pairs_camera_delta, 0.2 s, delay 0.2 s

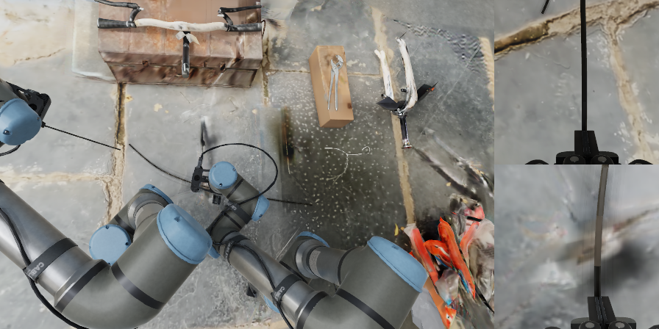R -110 91 1075, -16 20 97, 16 -96 22, 3. L -565 -112 773, -16 20 97, -28 93 -24, 2. Camera 1131, 16 -20 -97

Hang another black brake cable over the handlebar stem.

R: position x=+11 y=-24 z=-14 rotation rx=+0.2 ry=-0.2 rz=-0.8 grip=-3 | L: position x=+0 y=+0 z=+0 rotation rx=+0.0 ry=+0.0 rz=-0.1 grip=-2
